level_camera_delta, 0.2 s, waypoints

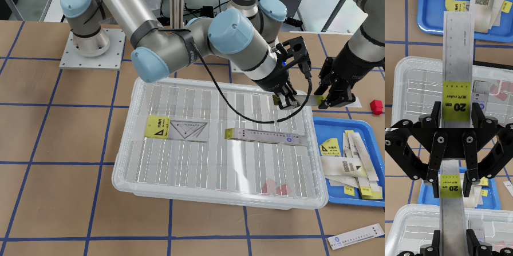R 303 524 396, 71 70 2, 3 0 -100, 34. L 381 523 398, -1 100 0, 3 0 -100, 41. Camera 830, 5 87 49, 100 -6 0

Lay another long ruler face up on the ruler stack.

R499500500500500500466 L502492500500500500516
